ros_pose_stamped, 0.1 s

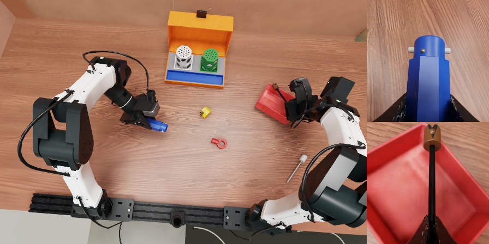R 392 -365 75, 48 16 -86, 35 -94 2, 5. L 284 115 92, -36 -62 -69, -93 24 26, 32. Camera 56 -8 814, 32 2 -95, 7 -100 1
right_pose: {position: {x: 0.3919, y: -0.3649, z: 0.0752}, orientation: {x: -0.949, y: -0.173, z: -0.260, w: 0.036}}
right_gripper: {position: 0.0052}
left_pose: {position: {x: 0.2839, y: 0.1147, z: 0.0924}, orientation: {x: 0.602, y: -0.696, z: 0.129, w: 0.369}}
left_gripper: {position: 0.0320}

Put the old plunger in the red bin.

right_pose: {position: {x: 0.3841, y: -0.3591, z: 0.0595}, orientation: {x: -0.955, y: -0.172, z: -0.239, w: 0.045}}
right_gripper: {position: 0.0000}
left_pose: {position: {x: 0.2838, y: 0.1147, z: 0.0926}, orientation: {x: 0.603, y: -0.695, z: 0.129, w: 0.369}}
left_gripper: {position: 0.0000}
